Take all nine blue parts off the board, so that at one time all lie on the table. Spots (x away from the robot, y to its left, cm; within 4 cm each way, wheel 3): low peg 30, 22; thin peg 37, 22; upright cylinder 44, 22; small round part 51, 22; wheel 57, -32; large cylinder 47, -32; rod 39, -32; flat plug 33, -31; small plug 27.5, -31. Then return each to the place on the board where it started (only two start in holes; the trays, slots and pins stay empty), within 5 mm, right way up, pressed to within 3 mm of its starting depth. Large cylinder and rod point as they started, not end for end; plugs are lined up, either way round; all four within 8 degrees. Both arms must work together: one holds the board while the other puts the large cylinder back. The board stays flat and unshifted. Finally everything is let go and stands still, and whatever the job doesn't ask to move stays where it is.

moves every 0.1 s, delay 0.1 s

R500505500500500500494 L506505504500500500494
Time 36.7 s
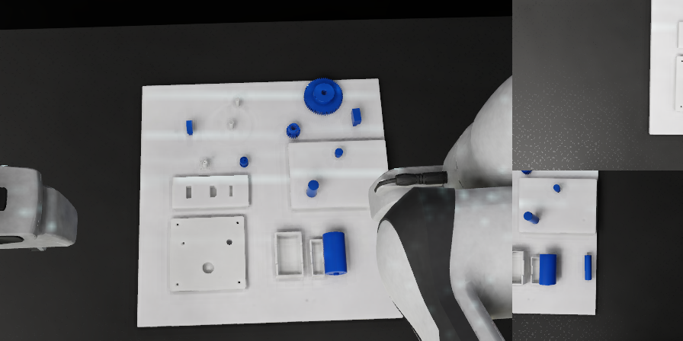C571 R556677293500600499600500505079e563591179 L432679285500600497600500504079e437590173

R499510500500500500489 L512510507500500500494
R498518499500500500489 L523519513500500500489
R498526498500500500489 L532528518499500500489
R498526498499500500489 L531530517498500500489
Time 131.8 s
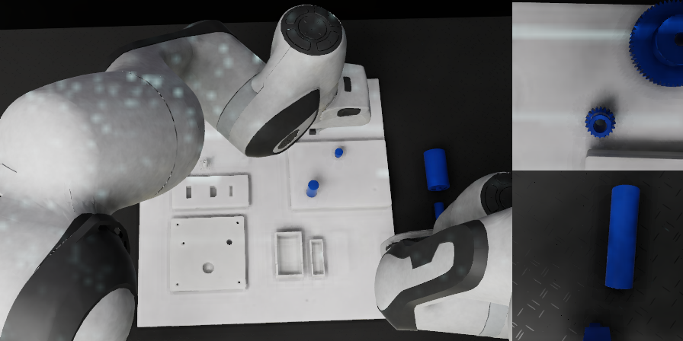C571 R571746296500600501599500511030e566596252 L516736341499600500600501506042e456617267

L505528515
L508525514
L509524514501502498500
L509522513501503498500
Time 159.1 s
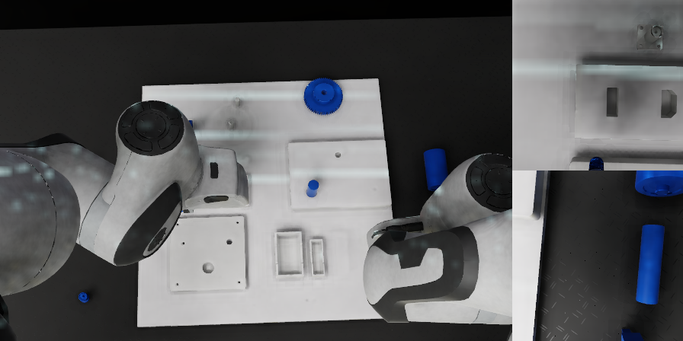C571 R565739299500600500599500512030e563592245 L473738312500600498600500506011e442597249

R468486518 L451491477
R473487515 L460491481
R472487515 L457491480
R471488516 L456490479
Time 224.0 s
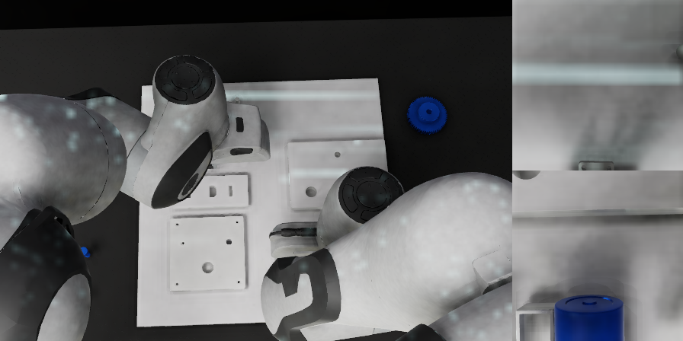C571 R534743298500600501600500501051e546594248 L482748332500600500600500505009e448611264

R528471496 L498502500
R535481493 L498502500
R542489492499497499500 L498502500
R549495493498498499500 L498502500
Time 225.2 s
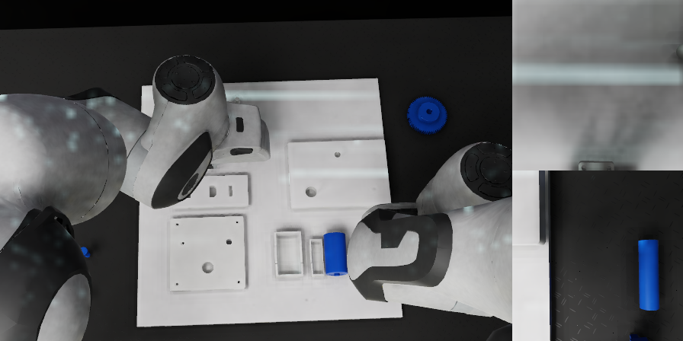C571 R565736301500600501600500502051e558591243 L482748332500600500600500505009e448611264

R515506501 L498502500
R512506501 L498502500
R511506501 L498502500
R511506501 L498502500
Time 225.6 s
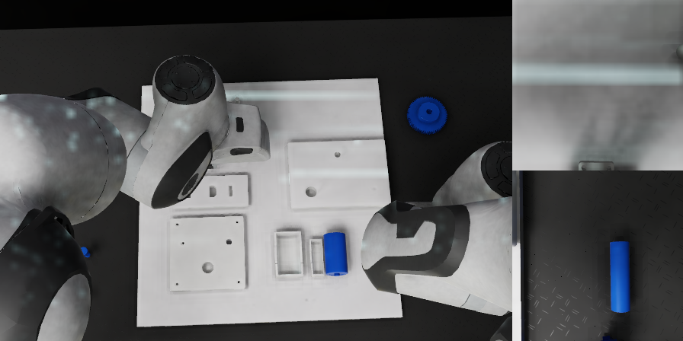C571 R569737302500600502600500502051e559591243 L482748332500600500600500505009e448611264

R511506500 L498502500
R511506500 L498502500
R508506500 L498502500
R505506500 L498502500
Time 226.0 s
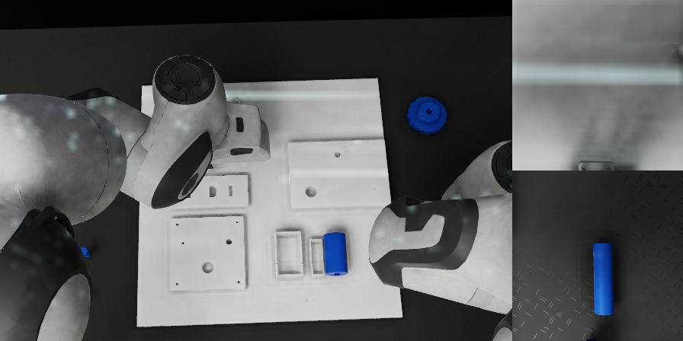C571 R572737302501600502600499502051e560591244 L482748332500600500600500505009e448611264

R502505500 L498502500
R500505500 L498502500
R500504500 L498502500
R500504500 L498502500
R500504500 L498502500
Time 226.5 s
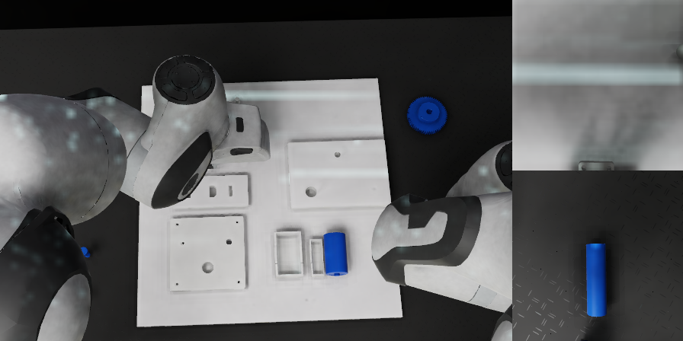C571 R573737302501600501600499502051e560591245 L482748332500600500600500505009e448611264

R500503500 L498502500
L498502500
L498502500
L498502500
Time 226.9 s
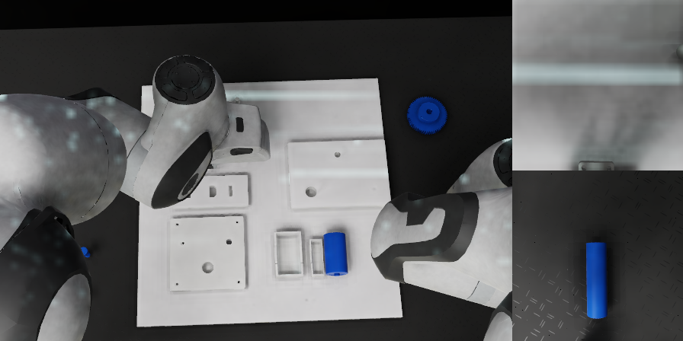C571 R573739302501600500600499502051e560592246 L482748332500600500600500505009e448611264

L498502500
L498502500
R500503506500499500494 L498502500500500500520
R499506512500499500494 L498502500500500500520
R500513517500499500489 L498502500500500500516
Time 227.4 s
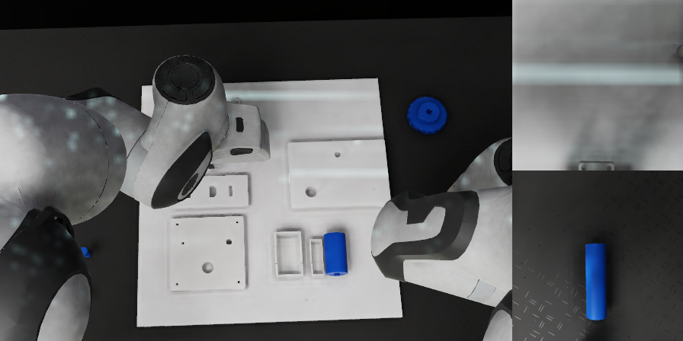C571 R573739303500600500600500502043e560592247 L482748332500600500600500505021e448611264

R500517519500499500492
R501520518500499500493
R502516513500500500507
R503515510 L501498499
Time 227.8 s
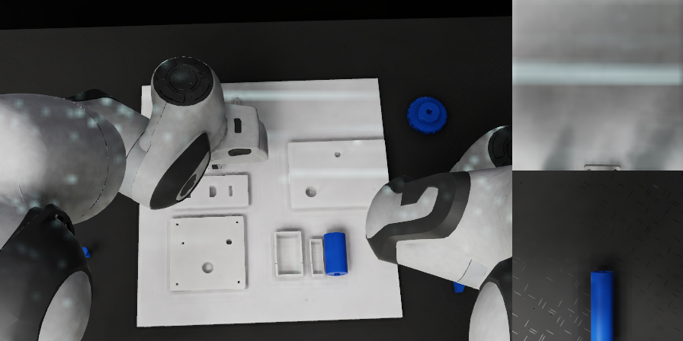C571 R572742307499600499600501503031e560595252 L482749332500600500600500505029e448611264

R503513508 L501498499
R502511507 L501498499
R502509506
R502509505
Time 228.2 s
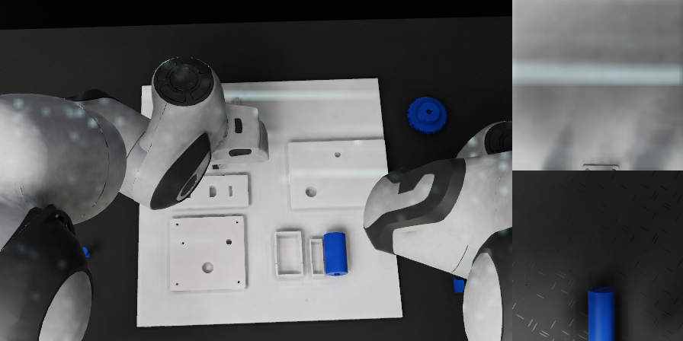C571 R572746309499600498600501503031e561598256 L482749332500600500600500505029e448611264

R502507504
R503506503
R503504503
R503502503502499498500
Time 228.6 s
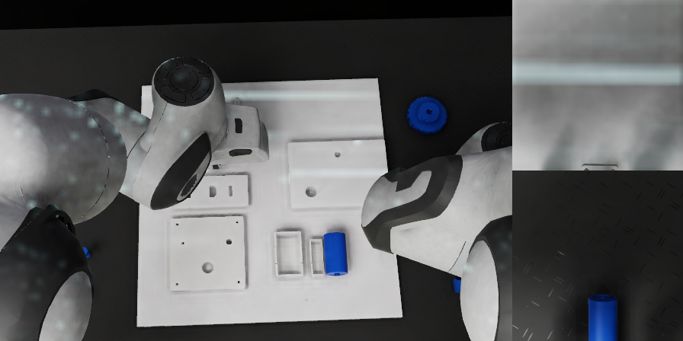C571 R572748309499600498600501503031e561599258 L482749332500600500600500505029e448611264

R502502503502499498500
R502502503502499498500
R502503502
R501503501
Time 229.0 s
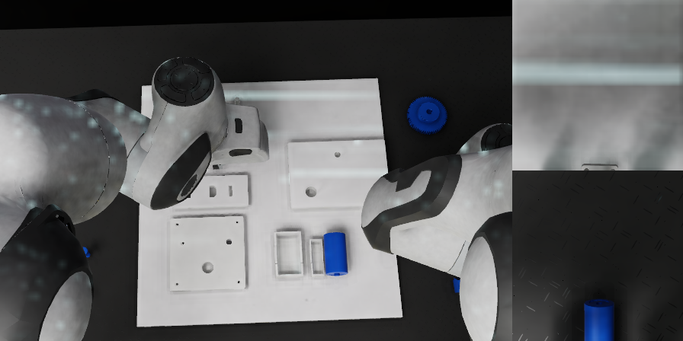C571 R573748310499600499600501503031e561600259 L482749332500600500600500505029e448611264

R500503501
R500503501
R500503501
R500502501
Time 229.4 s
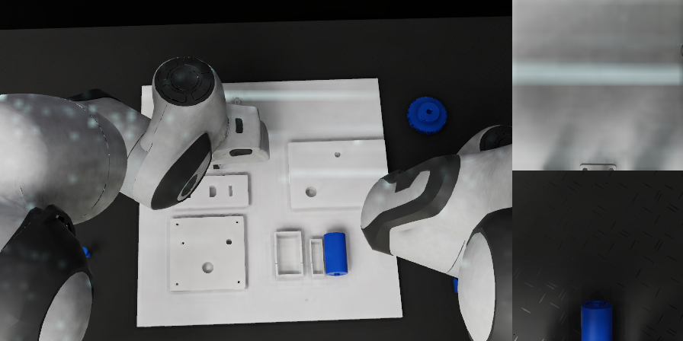C571 R573749310500600499600500503031e561600260 L482748332500600500600500505029e448611264

hold
hold
hold
hold
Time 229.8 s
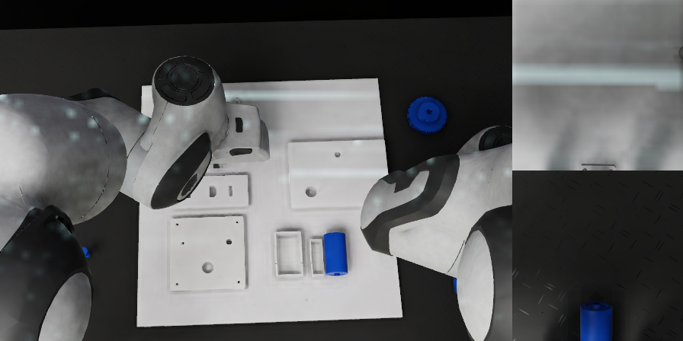C571 R573749310500600499600500503031e561601260 L482748332500600500600500505029e448611264

hold
hold
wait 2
R499500500500500500494
R499500500500500500494
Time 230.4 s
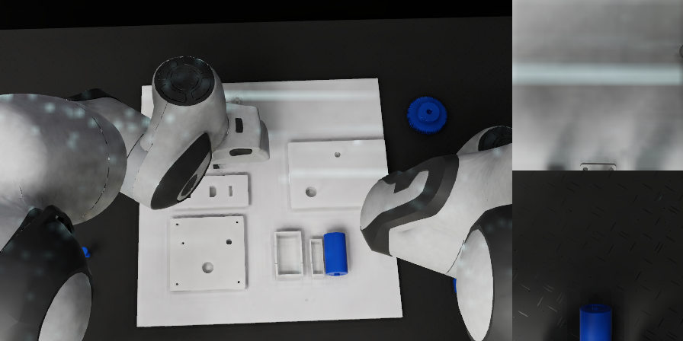C571 R573749310500600500600500503030e561601260 L482748332500600500600500505029e448611264

R499500500500500500489
R500500500500500500490
R500500500500500500489
R500500500500500500493
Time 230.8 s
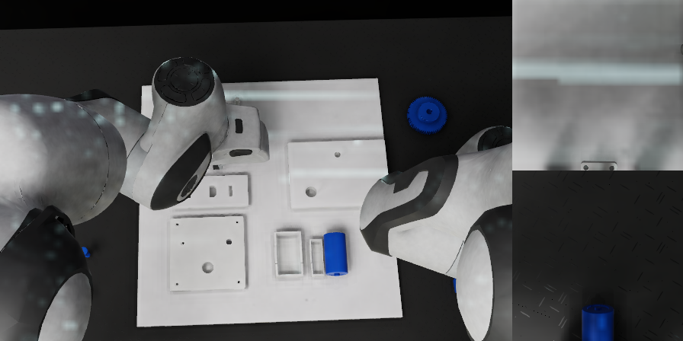C571 R573749310500600500600500504013e561601260 L482748332500600500600500505029e448611264

R500500500500500500495
R500500500500500500495
R500500500500500500504
hold
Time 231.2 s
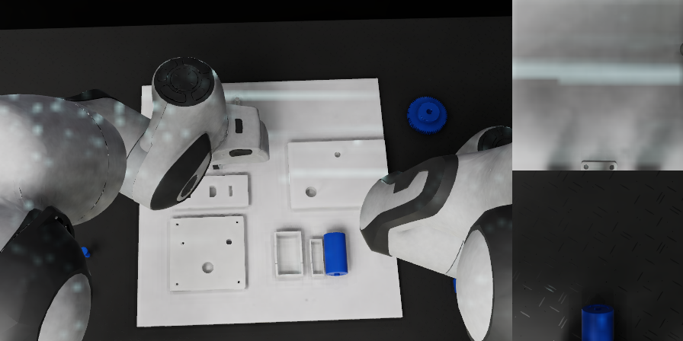C571 R573749310500600500600500504013e561601260 L482748332500600500600500505029e448611264

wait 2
R500492500
R499484500
R493471496
R486458492
R472458484 L500496500
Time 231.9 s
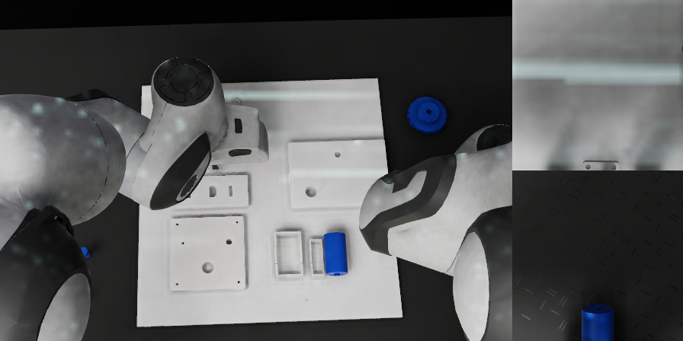C571 R573748311501600500600499504013e560600259 L482748332500600500600500505029e448611264

R461461475 L500492501
R457469468500500502500 L500489501
R455479464 L499482499
R457486463 L498477497
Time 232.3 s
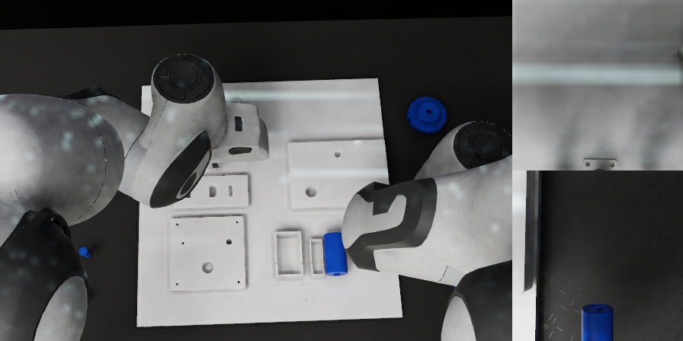C571 R563741308501600501600499505013e556595251 L482746332500600500600500505029e447610263

R468489471 L497479496
R475497477 L492475489
R481503481 L487472482
R488506486 L479475472
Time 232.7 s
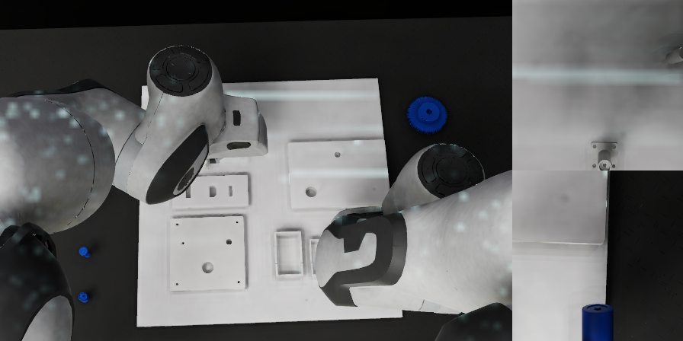C571 R553740301501600500600499507013e553593247 L481740331499600500600501505029e446606259

R494509489 L473477465
R499508492 L476484470
R503510494 L475490468
R504510495 L475495467
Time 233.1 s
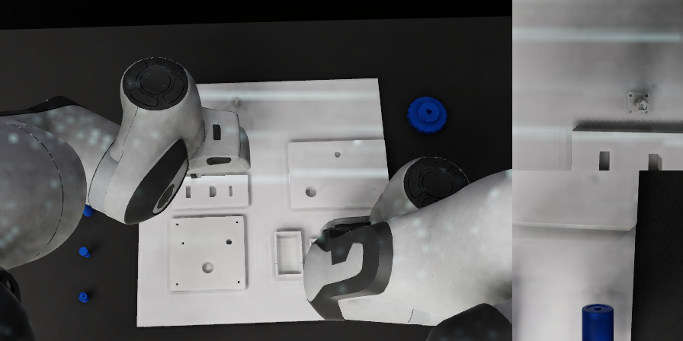C571 R550742299500600501600500507013e552593248 L474734323499600498600501505029e443599251

R504509496 L481498473
R503508497 L479500471502500498500
R503507498 L477500470502500498500
R503505499 L481499476503500498500
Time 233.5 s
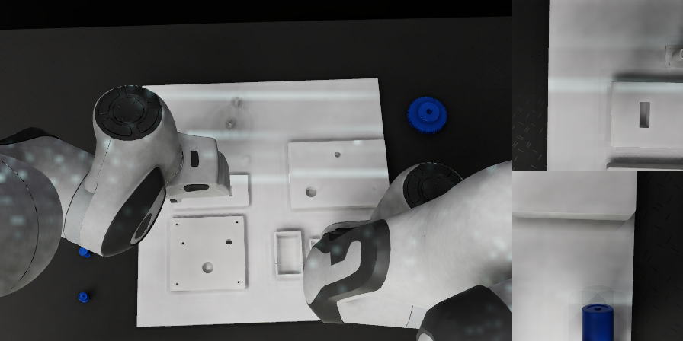C571 R550745298500600501600500506013e552595250 L467734313498600498600502505029e441595245

R503505500 L478499473503500498500
R503504500 L476499471503500498500
R503504500 L479498476503500498500
R503504500 L476498474503500498500
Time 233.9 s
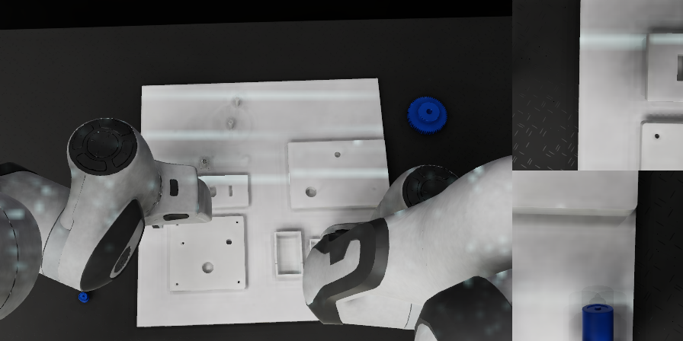C571 R550746298500600501600500506013e552596252 L461735304498600497600502505029e440593241

R502503500 L474498472503500498500
R502503500 L479498478503500498500
R502502500 L476498475503500498500
R503502500 L474498473503500498500
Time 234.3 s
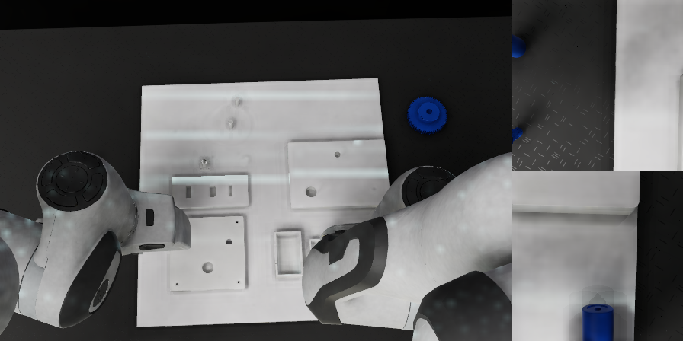C571 R550746298500600501600500506013e552596253 L454736295499600497600501505029e438590236

R503502500 L479498478503500499500
R503502500 L478498477503500499500
R503502500 L479497479504500499500
R502502500 L480497481504500499500
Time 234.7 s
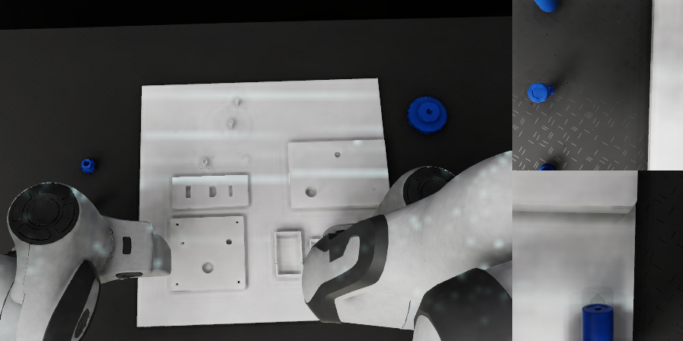C571 R551747298500600501600500505013e552596253 L448736287499600497600501505029e437589232

L481497483504500499500
L483497487504500499500
L486496491504500499500
L488496494504500499500
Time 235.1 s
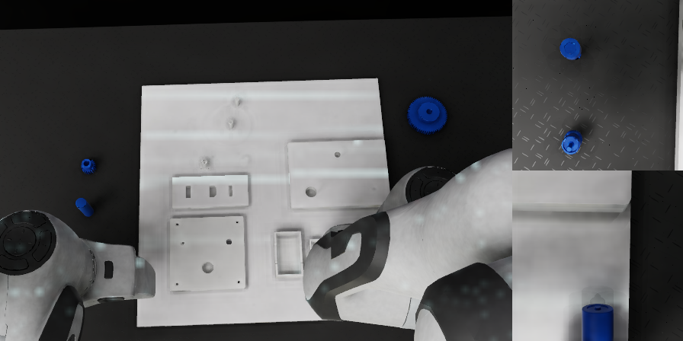C571 R551747298500600500600500505013e552597254 L443737280500600497600500505029e437588229

L491496497503500500500
R500500500 L492497498503500500500
L492497499504500500500
L492497498504500499500
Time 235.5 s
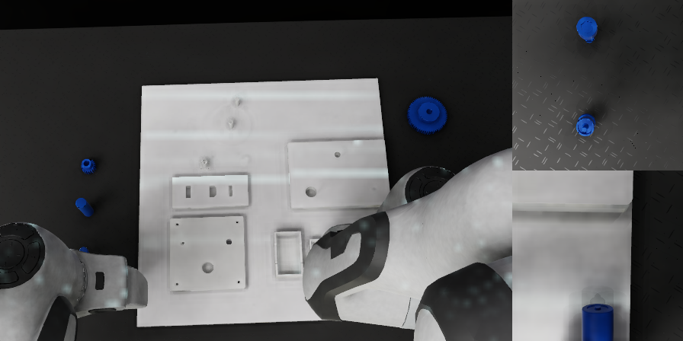C571 R551747298500600500600500505013e552597254 L441737277500600497600500505029e437587227

L491497498504500499500
L492497499503500500500
L494496502503500500500
L496496504504500500500
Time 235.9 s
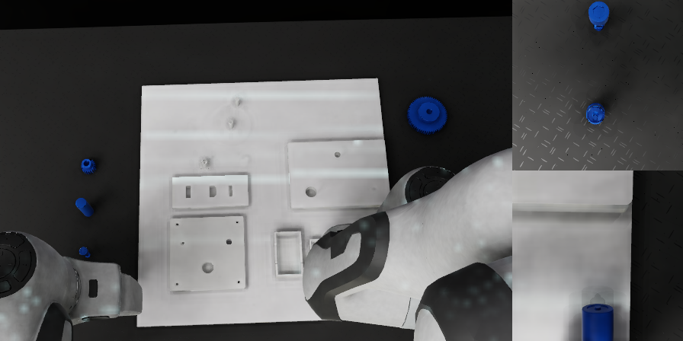C571 R551747298500600500600500505013e552597254 L440737275500600497600500506029e437587227

L497496505504500500500
L497496505504501500500
L498497505503501500500
L498497505
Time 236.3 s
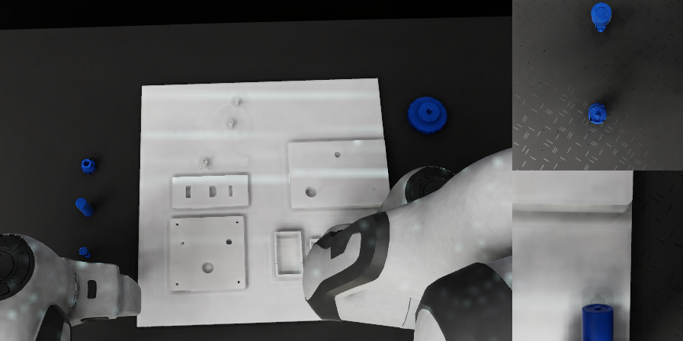C571 R551747298500600500600500505013e552597254 L439737275500600498600500506029e436587226

L498498503
L498499502
hold
hold
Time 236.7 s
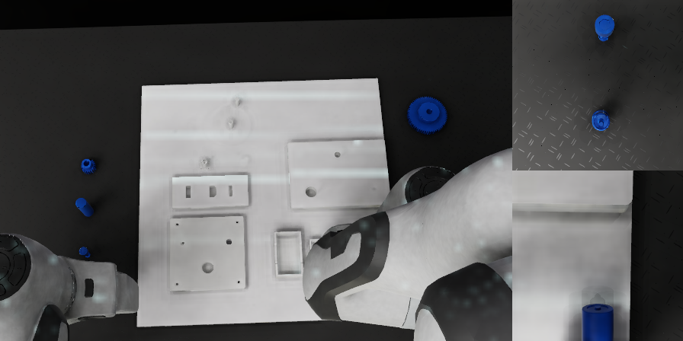C571 R551747298500600500600500505013e552597254 L439736276500600500600500505029e436587226

hold
hold
R500501500500499500519 L502506504
R500501500500499500519 L502512508
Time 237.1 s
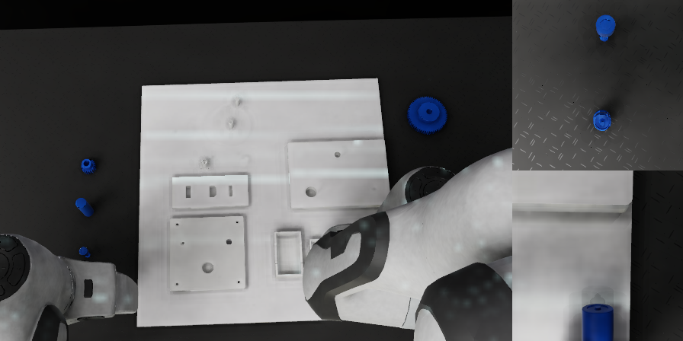C571 R551747298500600500600500505015e552597254 L439736276500600500600500504029e436587226

R500500500500499500515 L502520511
L504527512499497499500
L507531513498497499500
L508529511497497499500
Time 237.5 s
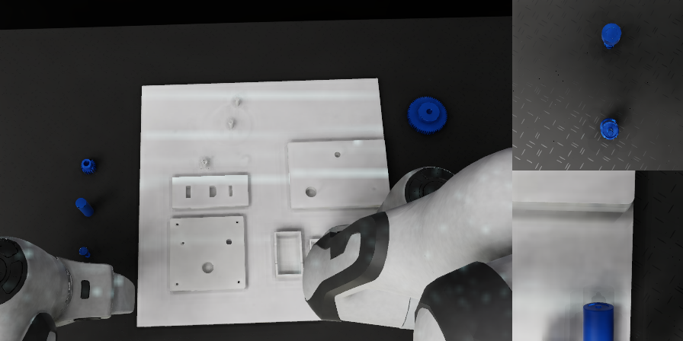C571 R551747298500600500600500506032e552597254 L437737277499600503600501503029e434588229

L507528510497497499500
L506526509497497500500
L504523509498497500500
L504521508498497500500
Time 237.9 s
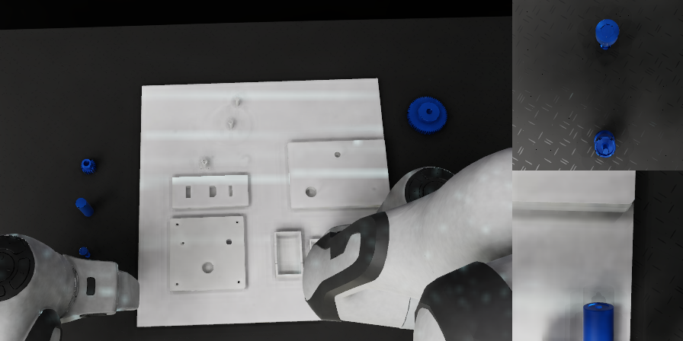C571 R551747298500600500600500506032e552597254 L438742279500600502600500503029e434591237

L505520507498498500500
L505519506
L504518506
L504516505498497500500
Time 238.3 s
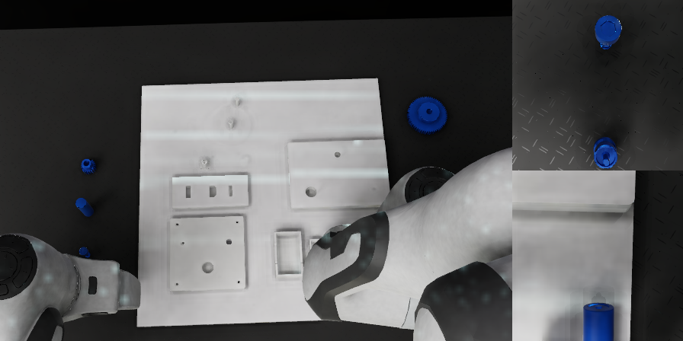C571 R551747298500600500600500506032e552597254 L438744279501600501600499503029e435592241

L504514505498497500500
L504514505
L504514506
L504514506
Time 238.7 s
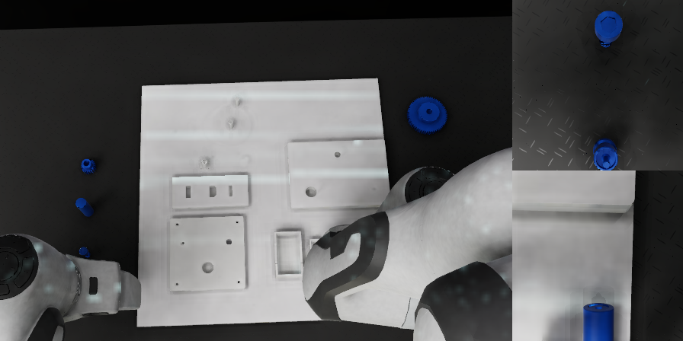C571 R551747298500600501600500506032e552597254 L438745279501600501600499503029e435593242

L504515504
L504514503
L504513502
L503512502
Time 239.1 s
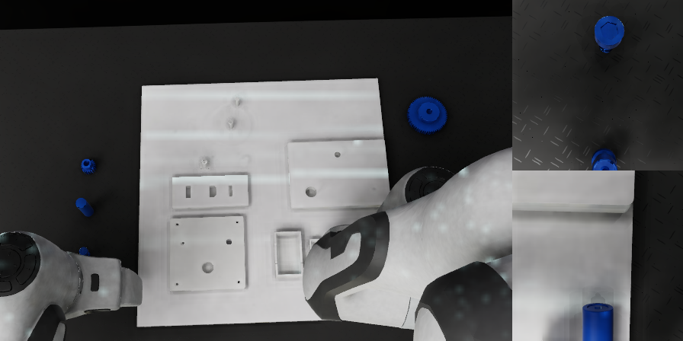C571 R551747298500600501600500506032e552597254 L438746280501600501600499504029e435594244

L503511502
L502510501
L502509501
L502509501
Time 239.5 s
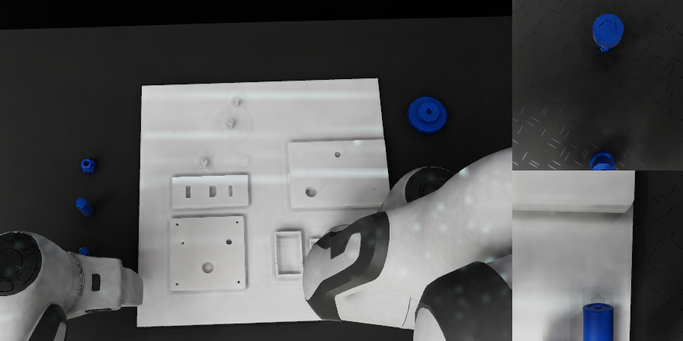C571 R551747298500600501600500506032e552597254 L438747280501600501600499504029e435595245

L502508502
L502507501
L501504501
hold
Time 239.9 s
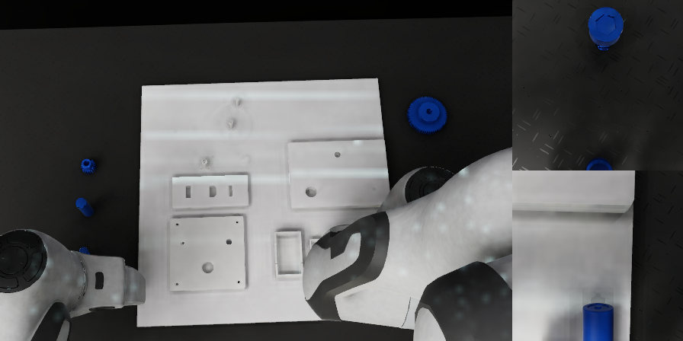C571 R551747298500600501600500506032e552597254 L439749280501600500600499505029e436596247

hold
L499497500
L500497500
L500497500
L500497499
L500497499
L500497499
L500497499
L500497499
L500497499
L500497499
L500497499
L500497499
L500498498
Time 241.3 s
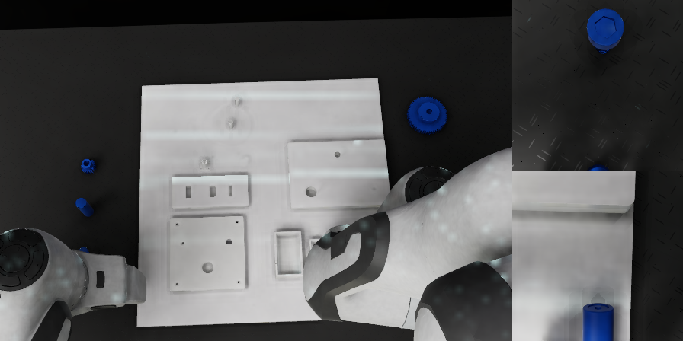C571 R551747298500600501600500506032e552597254 L439750281501600500600499506029e436597248

L500499498
L500500498
hold
hold
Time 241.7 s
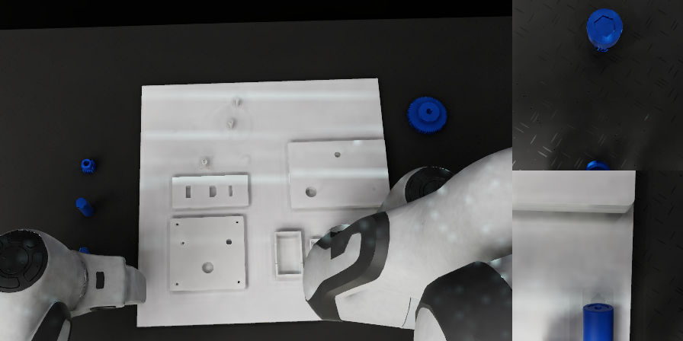C571 R551747298500600501600500506032e552597254 L439749281501600500600499506029e436596248

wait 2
L500500500500501501494
L500500500500501501494
L500500500500500501489
L500500500500500500490
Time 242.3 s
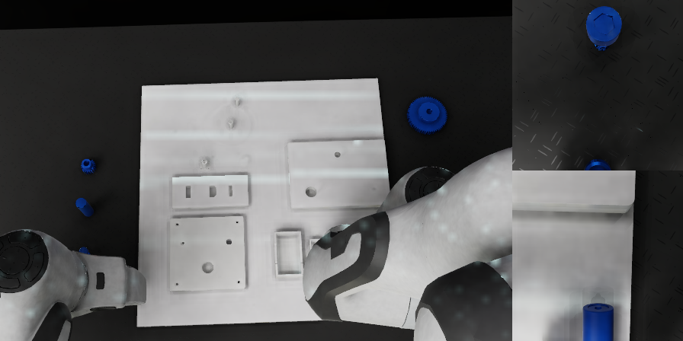C571 R551747298500600501600500506032e552597254 L439749280500600500600500505018e436596248

L499500500500500500494
L499500500500500500494
L499500500500500500495
L499500500500500500495
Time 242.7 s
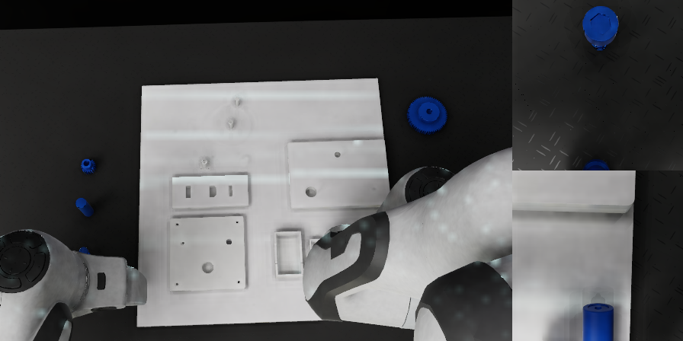C571 R551747298500600501600500506032e552597254 L439749280500600500600500505011e436596248

L499500500500500500504
hold
hold
hold
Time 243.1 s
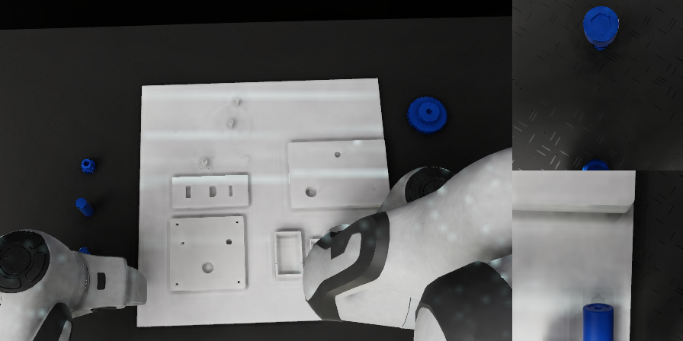C571 R551747298500600501600500506032e552597254 L439749280500600500600500505011e436596248

R500500500500501500520 L501492501
R500500500500501500520 L502484503
R500500500500501500512 L514481512
L524480520
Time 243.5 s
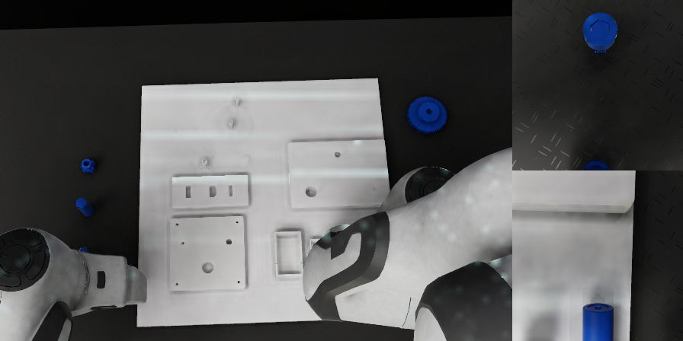C571 R551747298500600501600500506053e552597254 L440748281500600500600500505011e436595246

L524484520
L529490525
L532494528
L537497532
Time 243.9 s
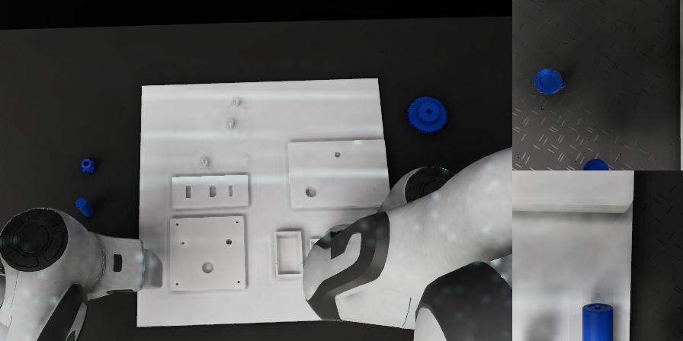C571 R551747298500600501600500505053e552597254 L446743286500600501600500503011e437592241

L530500526
L533501527
L536503528
L541504531
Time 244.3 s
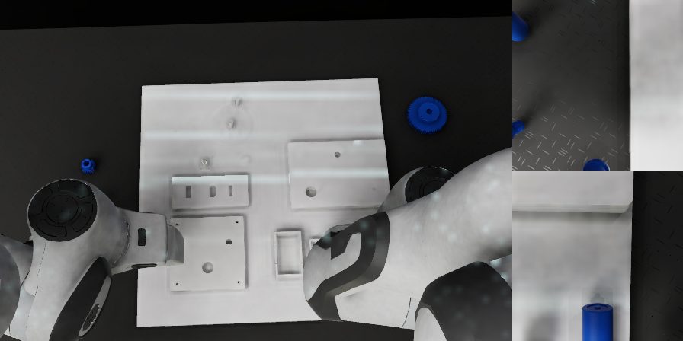C571 R551747298500600501600500505053e552597254 L453740294500600502600500503011e439592240

L534507525
L537509527
L538511528497498499500
L542511533497498499500
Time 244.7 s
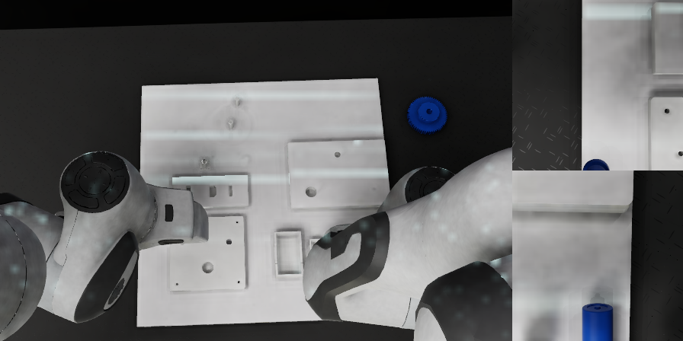C571 R551747298500600501600500505053e552597254 L462737301500600502600500503011e442593241

L535511527498498500500
L537511528498498500500
L539511529498498500500
L542510533497498500500
